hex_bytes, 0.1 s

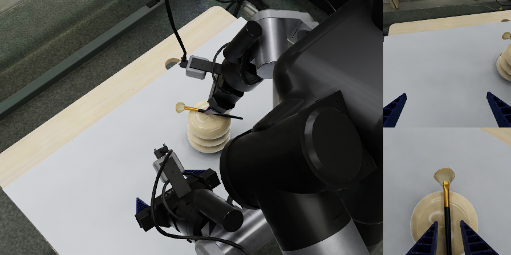R 39 1076 734, -45 88 11, 24 0 97, 30. L -58 994 488, -46 59 66, 82 -1 57, 103. Camera 1203, 0 85 53, 100 0 0

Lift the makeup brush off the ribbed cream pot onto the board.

7F48068218038047F9B58800800800800800800000
